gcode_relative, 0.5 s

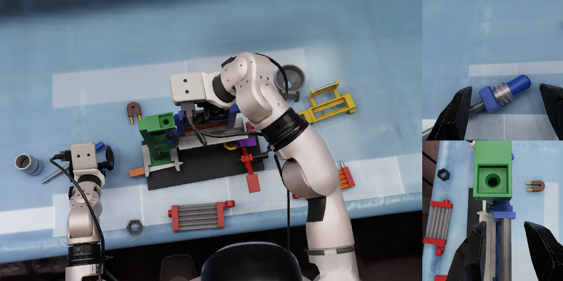R 347 54 236, -5 61 -79, 100 8 0, 34. L 352 287 23, 79 7 -61, 5 -100 -6, 65. Camera 86 37 952, 28 -3 -96, -10 -100 0

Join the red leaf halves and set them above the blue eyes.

T2 G91 G1 X7.1 Y0.9 Z-5.8 A0.0 B0.0 C0.0 S64.7
